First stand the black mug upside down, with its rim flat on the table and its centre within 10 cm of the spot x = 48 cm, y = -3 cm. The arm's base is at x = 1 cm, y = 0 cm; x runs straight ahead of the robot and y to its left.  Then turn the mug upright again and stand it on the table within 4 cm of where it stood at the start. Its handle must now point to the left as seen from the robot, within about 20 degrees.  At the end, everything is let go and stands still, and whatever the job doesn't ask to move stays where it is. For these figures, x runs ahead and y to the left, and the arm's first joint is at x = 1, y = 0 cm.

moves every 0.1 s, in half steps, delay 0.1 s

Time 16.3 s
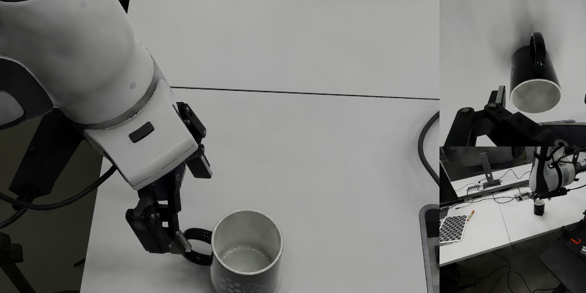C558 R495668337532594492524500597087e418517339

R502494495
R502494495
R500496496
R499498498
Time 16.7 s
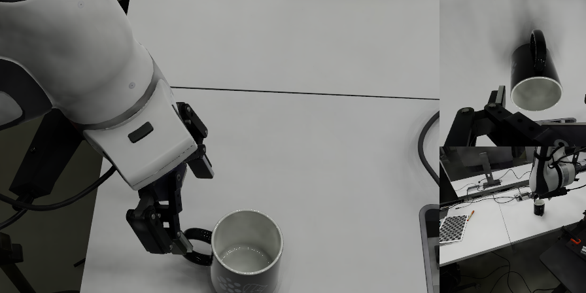C558 R495668336533594492525500597087e418517339

hold
hold
hold
hold
R497504503500500500479
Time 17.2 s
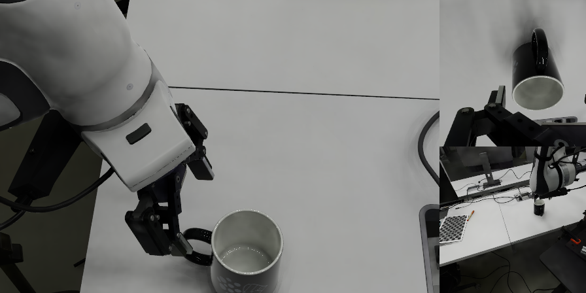C558 R495668336533594491525500597087e418518339

R493512505500502500480
R489534509500502500482
R486556508500504500492
R490578502
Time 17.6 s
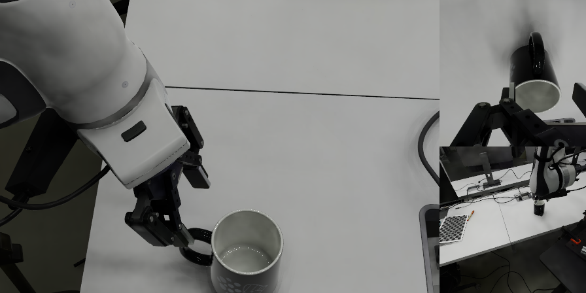C558 R494670338534594492525499597066e421519340

R495592498
R500596496
R506594500
R510582504
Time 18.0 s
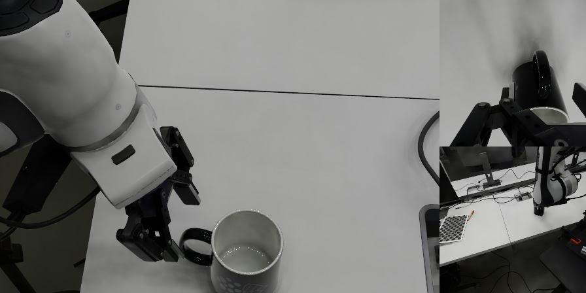C558 R491681337534594491526500597066e430525342

R514570507
R512550508
R512536508
R512524508503500501460
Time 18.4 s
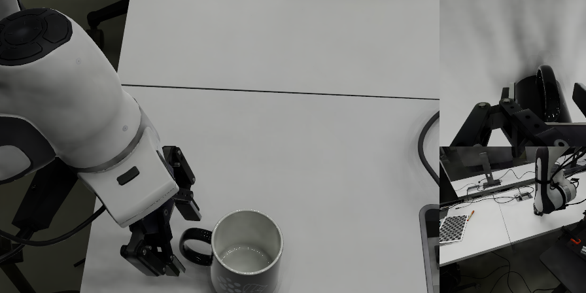C558 R491688337534594490526501597066e436532344

R510518509503500501460
R509514507503502503460
R507514506503502503460
R507514506503502503460
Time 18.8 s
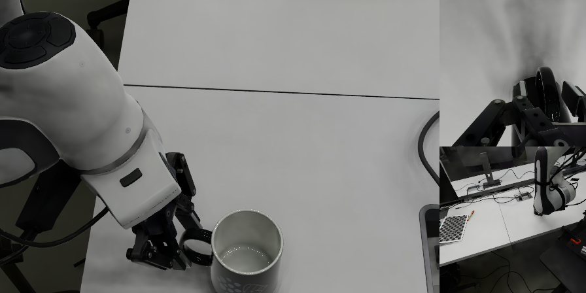C558 R492688337534594490526501596035e438533344

R507514506503500503465
R506512504501500502475
R503510501501500502484
R500510500501500502484
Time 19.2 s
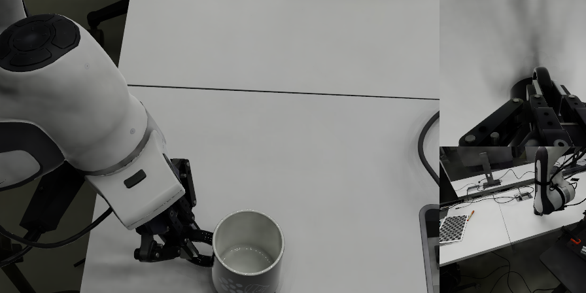C558 R493689338534594491526500596016e438533344

R498510501501500502484
R498510501
R498510501
R497510499
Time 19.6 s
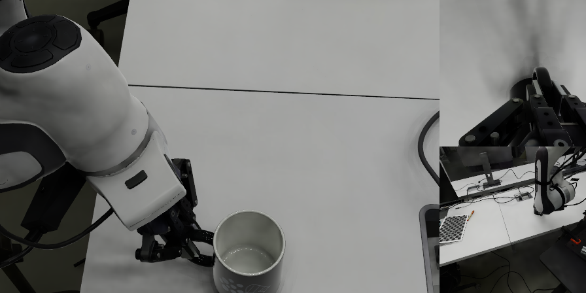C558 R493689338534594492526499596016e438532343

R497510499
R497506499500500504490
R500504500500500506490
R504492498502500516490
R507480497504500526490
R515464494509500542490
R520450490512498549490
R529438486515498552490
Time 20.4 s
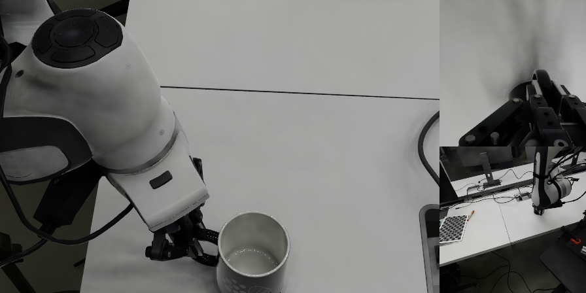C558 R495688338519598494528500596016e437529338

R532432484516496554490
R534430488517496556490
R535430496519498555490
R540426507519502555490
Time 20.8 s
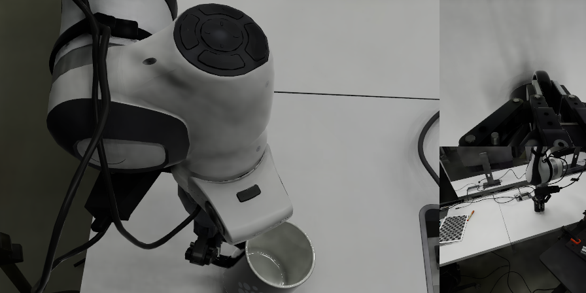C558 R500681335490600502529501596016e437524328

R542422517520504552490
R546422533521512556490
R549426545524518557490
R548438564527532560490
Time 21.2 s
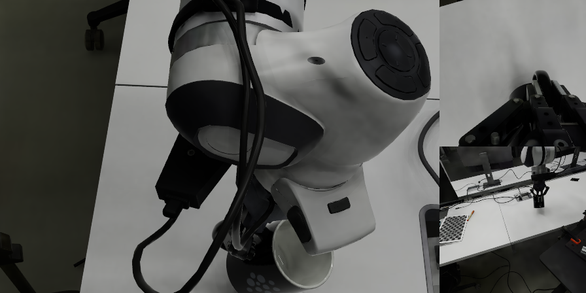C558 R505670336464592513535501594016e442527323

R547448582532544560490
R539466594535552559490
R533478599538556556490
R522486599543560551490
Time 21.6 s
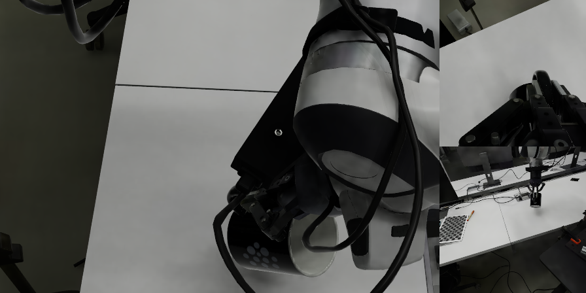C558 R509665345446576537558501582016e452537320

R514488596546562548490
R502484592547564541490
R492480590548564536490
R483480585542558528490
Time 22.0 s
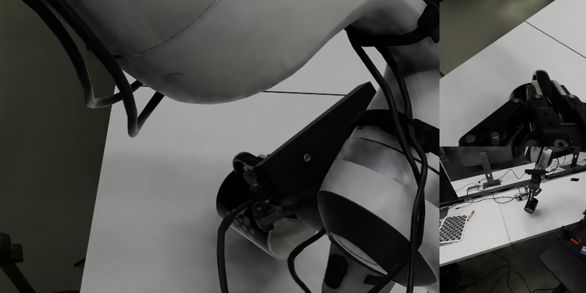C558 R511669355451554568581500558016e459546314

R474480578538552523490
R475488565530538516490
R478498552523528508490
R488504538514518503490
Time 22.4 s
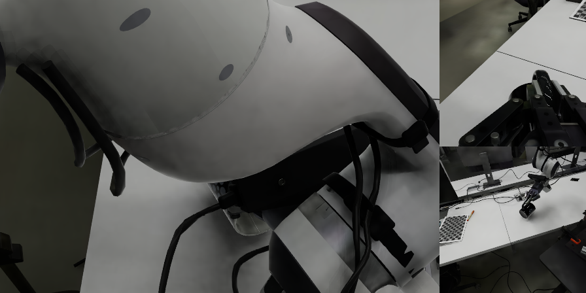C558 R507672363463538585592502539016e461549310

R495506530511510500490
R498510522506506498490
R498516520505504496490
R498520520503502497490
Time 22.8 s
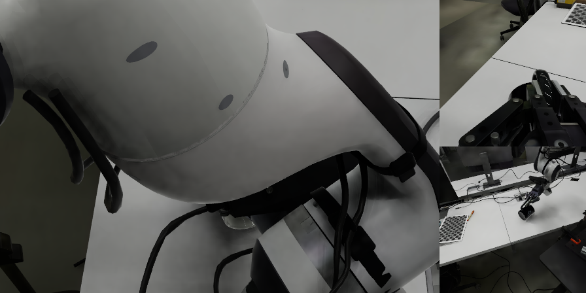C558 R507673364466535587593503536016e462551309

R498524520
R498528520
R496532521
R495530519
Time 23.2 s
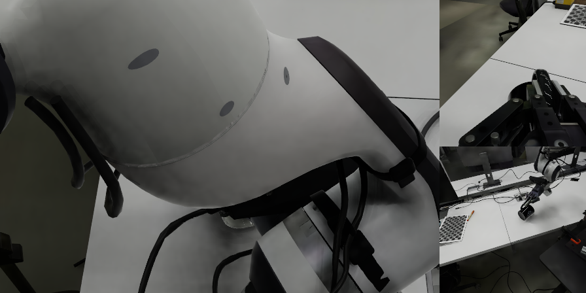C558 R507673364466534588594503535016e462551309

R495530519
R497526519500500496540
R497520519500500496540
R499516518500500496540
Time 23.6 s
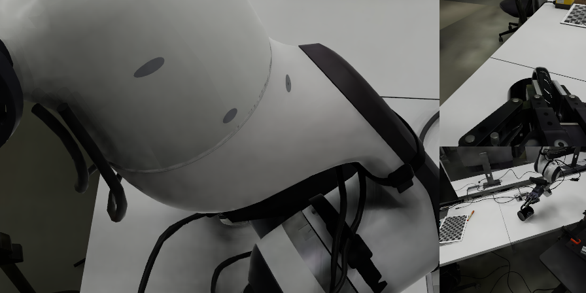C558 R506675364466534588594503535026e463552309

R501506519502500495540
R506498515498500494540
R506494510494500492539
R505492511477500486530
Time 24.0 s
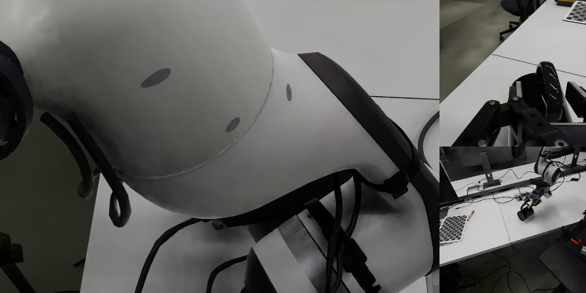C558 R506677364466535588594503535061e463552310

R502488514462500481521
R494478518442498474512
R486466519425498471500
R478458516415498468500
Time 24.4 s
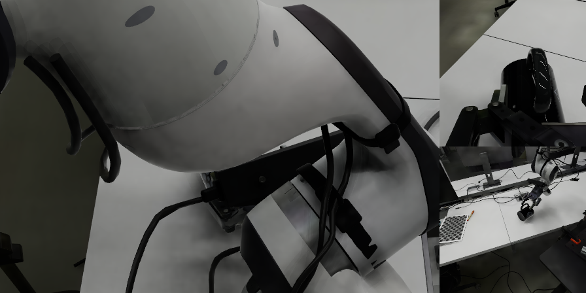C558 R510680364471557577594500534082e458545316

R473452513410498466500
R468454507410500466500
R466460501412500465500
R468468496415500468500
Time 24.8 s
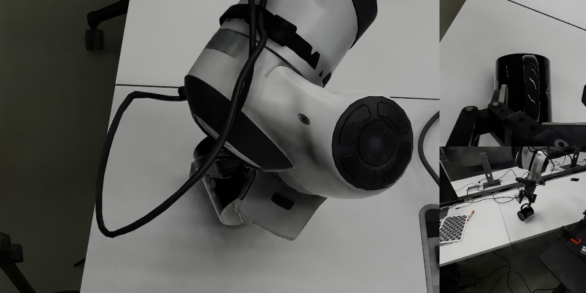C558 R510677366483589542593501536082e444532331

R471476493420502468500
R475480493427502470500
R480484493431502470500
R484486494433502469500
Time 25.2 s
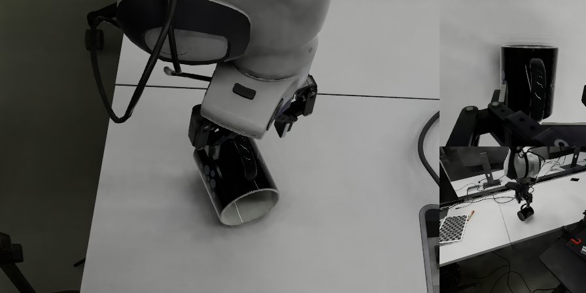C558 R508676365497600502593502536082e430529346

R491492493433502469500
R496500495428500467500
R498504496421500466500
R506504498419500467500
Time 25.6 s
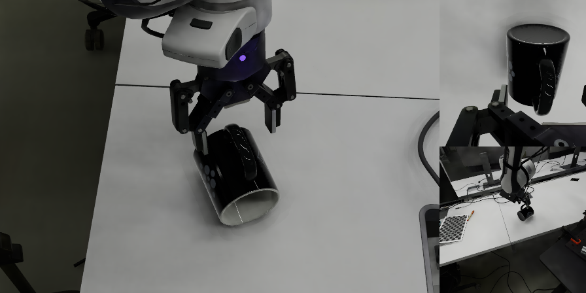C558 R505676364511594468594502535082e417535362

R514500503421500466500
R521496504433500469500
R523492503444500474500
R520486502462500481500
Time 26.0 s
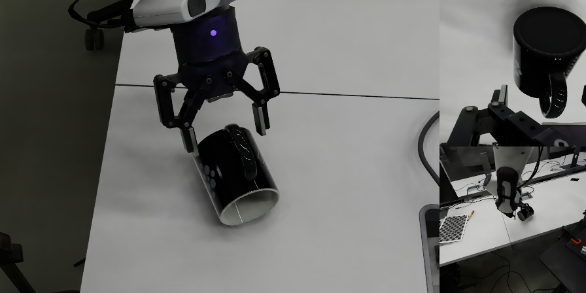C558 R504679364522575438594501535082e406549378

R517480504476500488500
R511476506486500493500
R505474507492502497500
R498474510
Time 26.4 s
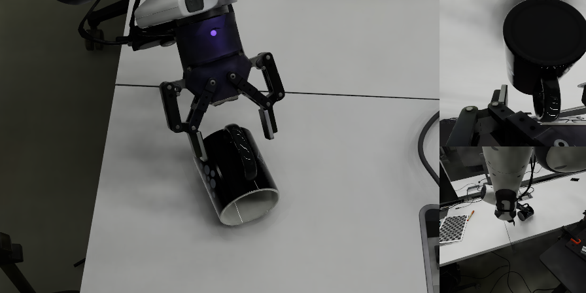C558 R507679363526568432593500536082e403558382

R494476511
R492480512
R490488508
R491496504
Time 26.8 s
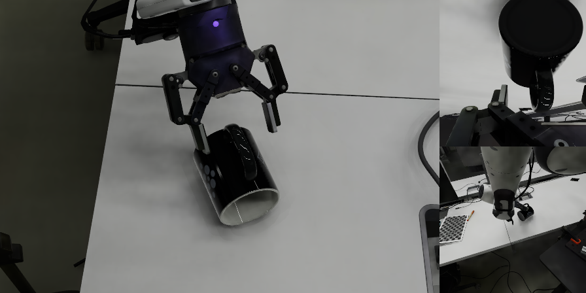C558 R507676364526567430594500535082e402558383

R494500500
R497502497
R498502496
R498502496
R498502496
R497502497500500504460
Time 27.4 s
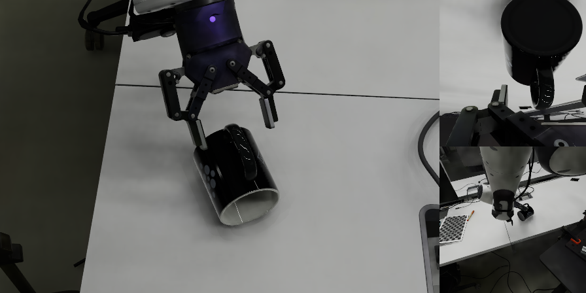C558 R507676364526566430594500535082e401558383

R497500497499500509460
R497500497498500512460
R498502501497500514460
R500502504499500513460
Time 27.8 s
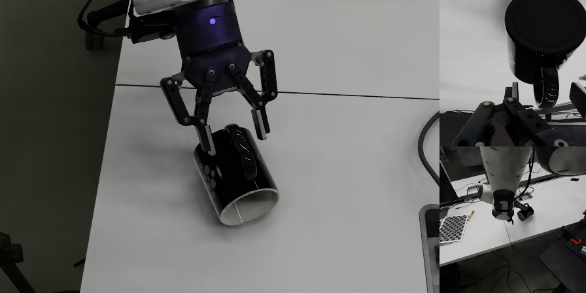C558 R506676363524565428594502534051e401558383

R502504510500500511460
R501506513502500510460
R499508513503498507468
R497502514503498507478
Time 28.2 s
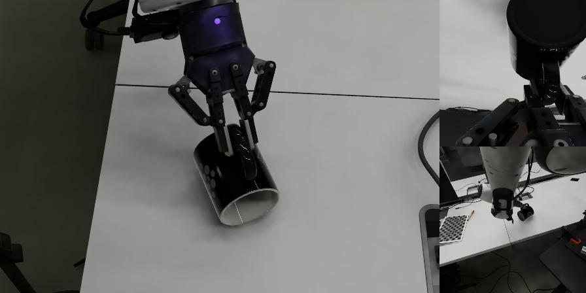C558 R507675362523565428594505534016e403558382

R498496512502498506485
R498482505509500507485
R500468500514500507485
R507456480531500513490
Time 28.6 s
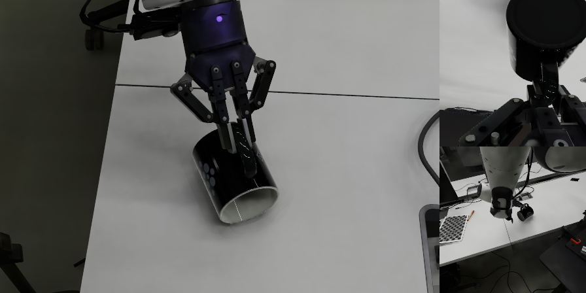C558 R507675363522567429594506535016e404555381

R514450460548500517490
R520454438568500522490
R520462424582500524490
R514474425584502526490
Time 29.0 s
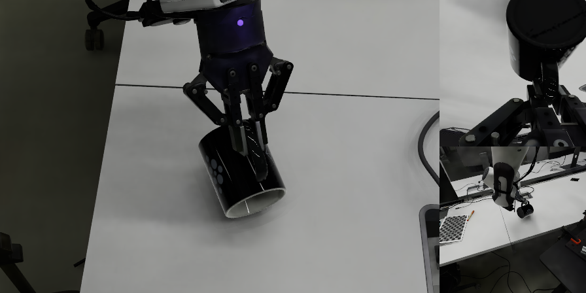C558 R511670356514583446593507535016e412543371

R508484436583502522490
R504490453577500518490
R505494465570500512490
R507502469565500510490
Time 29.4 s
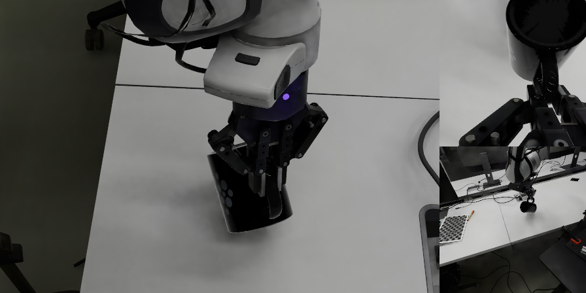C558 R514670345500598482593506535016e426529350

R510510466560500510490
R513522458561502511490
R515530453563502515490
R517542452569502521490
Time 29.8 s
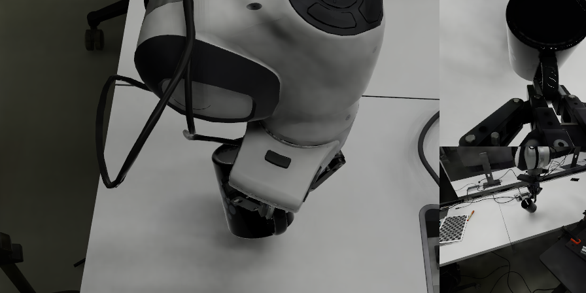C558 R515672339493599514594501535016e437527333

R523554451574502526490
R525566457569502525490
R526578463564502523490
R521584478549500519490
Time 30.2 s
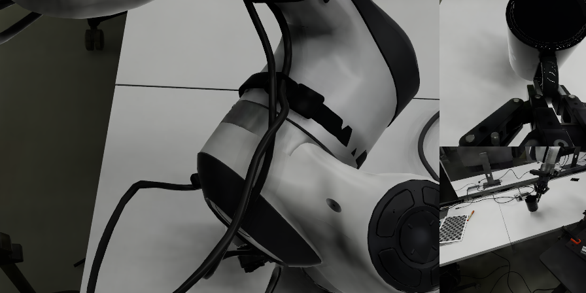C558 R517676331482585549594499535016e448533319

R516584491537500517490
R510576504522500512490
R506564510513500510490
R502552510506502508490
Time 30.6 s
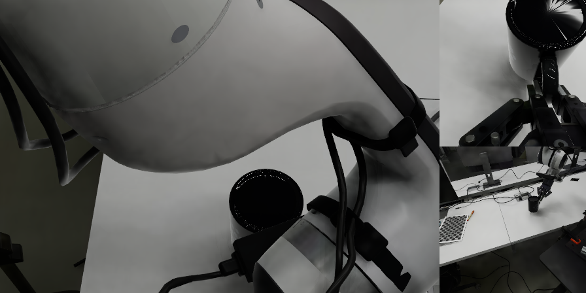C558 R520684329478576562593498536016e458543312

R497542508503502507490
R493536505502502506490
R492534501500504506490
R490532498500504506490
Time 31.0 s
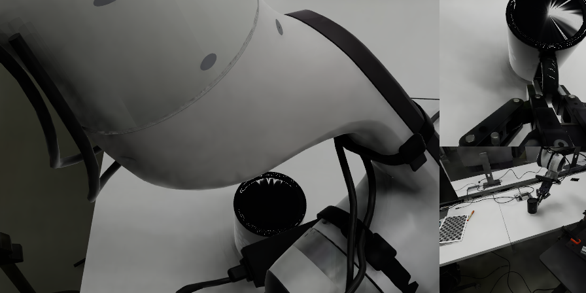C558 R521687330477575562593498537016e460547312

R490528498500504506490
R488526498500504506540
R488522498500504506540
R488520496500504506540
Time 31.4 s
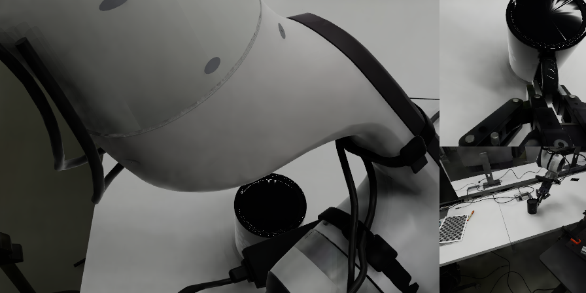C558 R521687331477575562593498537026e460547312

R487522495499504507540
R484524494499504507532
R484526492499504507523
R482528492499504507514
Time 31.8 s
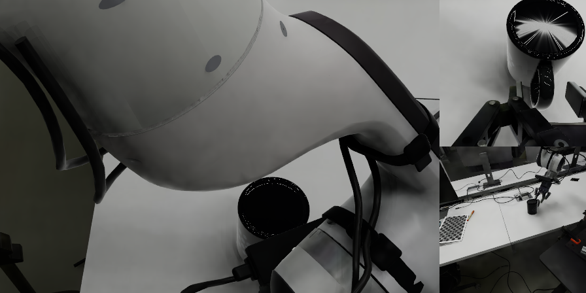C558 R522686331477574563593497537061e460547312

R482528492499504507505
R484528492499504507500
R487524495498504505500
R491516495
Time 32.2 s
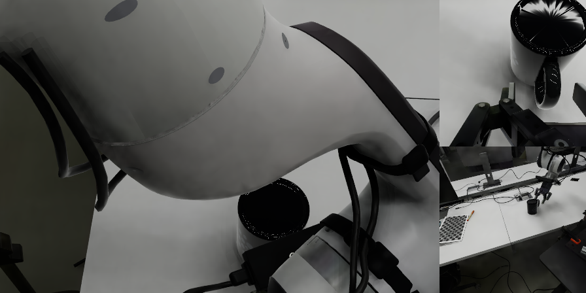C558 R520689330476574563593499536067e461549311

R497506497
hold
R504496498
R504496498
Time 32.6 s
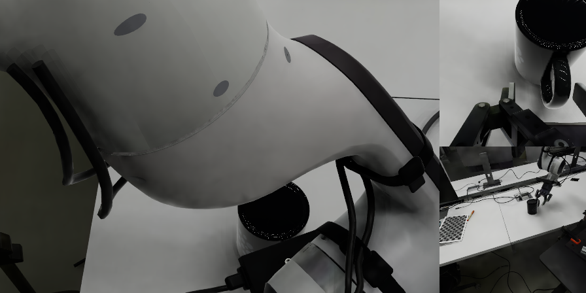C558 R519690330476574563594500535067e461550311

R503496501
R503496501
R503496501
hold
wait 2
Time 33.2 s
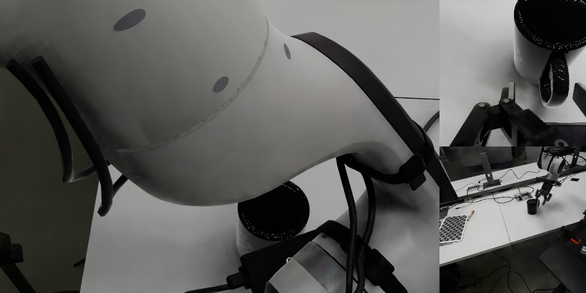C558 R519690330476574563594500535067e461549312

hold
hold
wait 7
R501500502500498500460
R506500504500496500460
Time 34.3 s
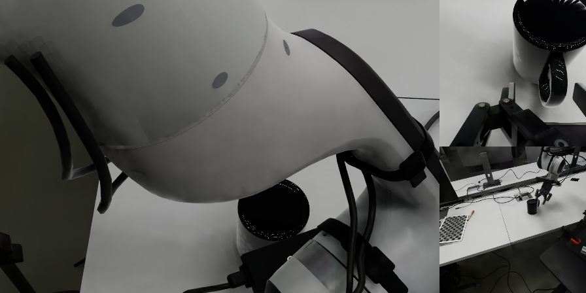C558 R520690330476574563594500535064e461549312

R509498505500496500460
R513498505500494500460
R513500505500494500460
R510500502500494500465
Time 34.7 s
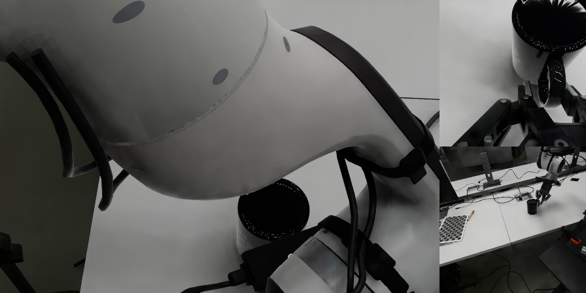C558 R520689331476574563594500535026e461549312

R507502501501496502475
R504504500499496503484
R504502500496496502485
R503498501494496500485
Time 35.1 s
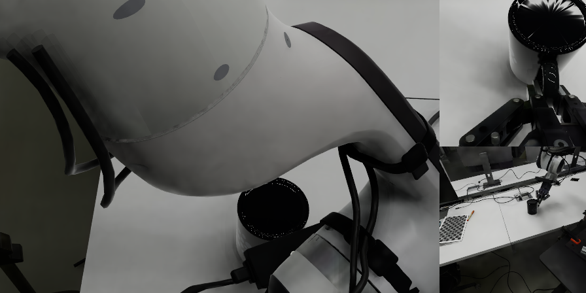C558 R521689331476574562593500536015e461549313

R499484509478496494485
R495468515464498487490
R486450530446498479490
R475432543432498472490
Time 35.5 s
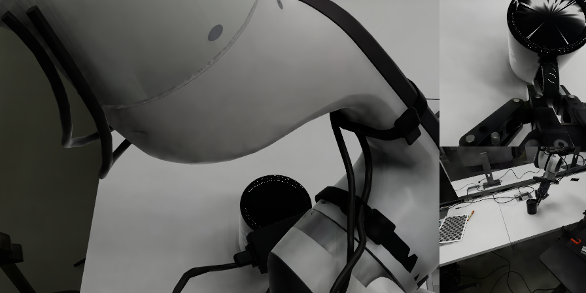C558 R523688332479583552593500537015e457544319

R462424550428500472490
R453422554428500472490
R449426549436502472490
R452430540442502476490
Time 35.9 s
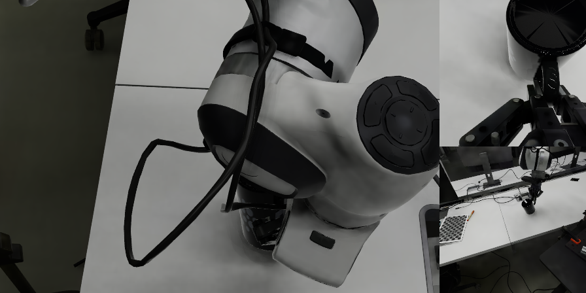C558 R520679342492599515593501538015e443533335

R458436530450502478490
R465440525452502479490
R470450528454502478490
R472456531454502478490
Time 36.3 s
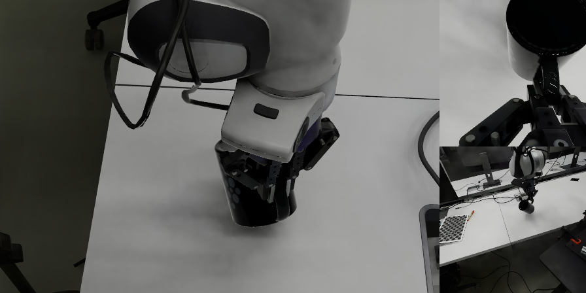C558 R515671348503599488593502537015e427528349

R473470539449502476490
R476482542442502474490
R478498546433502474490
R485506547426502472490
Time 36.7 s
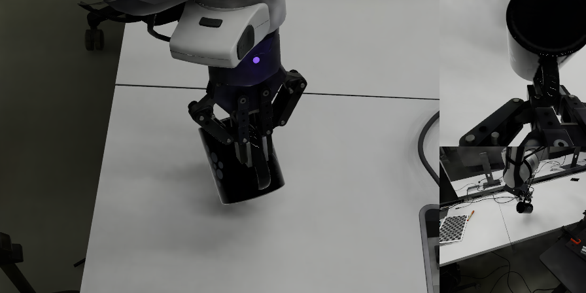C558 R508668357514592464594500535015e412533362

R499508544428500474490
R514508538433500474490
R524508520446500479490
R527506508459500485490
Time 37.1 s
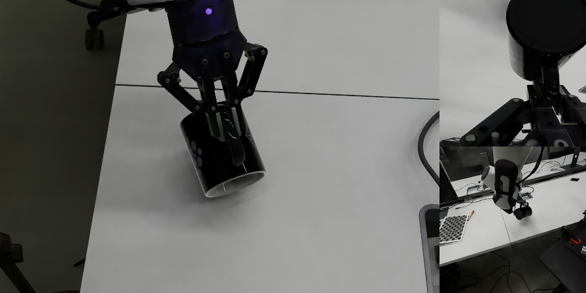C558 R503671366523576439594499535015e400546377

R528508495472500490490
R524510490481502497490
R519510488487502499490
R513510490490502502490
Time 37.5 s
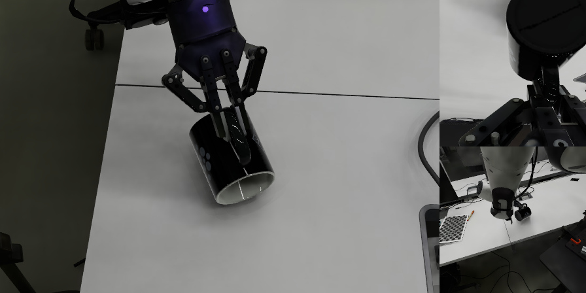C558 R506674366528569433593497536015e397556383

R510512492493502503490
R506514493495502504490
R504516494496504506490
R503518497496504506490
